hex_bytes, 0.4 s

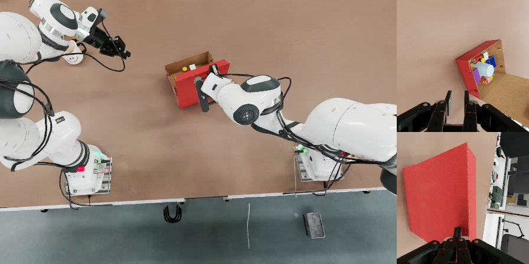R 36 862 514, -25 63 74, -22 -78 58, 0. L -322 911 640, 62 78 -4, 78 -62 -6, 24. Camera 1139, -1 95 31, 100 1 0

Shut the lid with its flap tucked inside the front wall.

80396B9C6A1680C80DFF8800800800800800800BC6
